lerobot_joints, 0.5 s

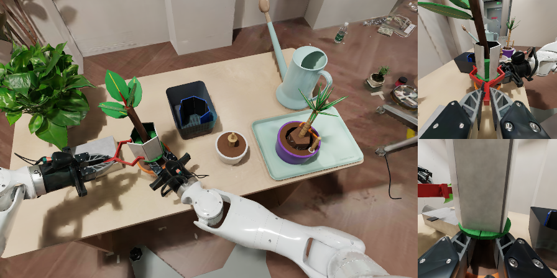R joints -70 -70 28 -83 28 -9 -21, 487 97 91, 83 56 -9, 56 -83 0, 20. L joints 68 -31 -61 -80 -41 1 -64, 452 213 163, 30 -86 -41, -94 -33 0, 10. Camera 104 0 817, 48 -10 -87, -20 -98 0
{"right_j1.pos": -70.3, "right_j2.pos": -70.3, "right_j3.pos": 28.2, "right_j4.pos": -83.3, "right_j5.pos": 27.7, "right_j6.pos": -8.9, "right_j7.pos": -21.1, "right_grip.pos": 24, "left_j1.pos": 68.3, "left_j2.pos": -30.6, "left_j3.pos": -60.5, "left_j4.pos": -80.3, "left_j5.pos": -41.0, "left_j6.pos": 0.5, "left_j7.pos": -63.8, "left_grip.pos": 12}

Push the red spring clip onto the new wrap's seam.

{"right_j1.pos": -70.3, "right_j2.pos": -70.3, "right_j3.pos": 28.2, "right_j4.pos": -83.3, "right_j5.pos": 27.7, "right_j6.pos": -8.9, "right_j7.pos": -21.1, "right_grip.pos": 0, "left_j1.pos": 62.7, "left_j2.pos": -34.2, "left_j3.pos": -59.1, "left_j4.pos": -73.5, "left_j5.pos": -38.4, "left_j6.pos": 0.4, "left_j7.pos": -67.9, "left_grip.pos": 0}
